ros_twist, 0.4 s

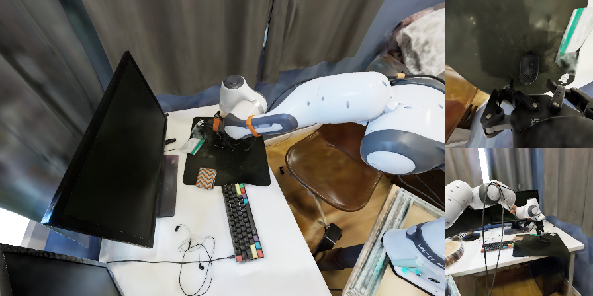R 795 65 80, 19 -15 -97, 92 37 13, 83. Camera 378 518 746, 43 -43 -79, -71 -71 0

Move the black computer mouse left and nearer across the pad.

twist: {linear: {x: 0.001, y: 0.000, z: 0.000}, angular: {x: 0.00, y: 0.00, z: 0.00}}
gripper: {position: 0.083}
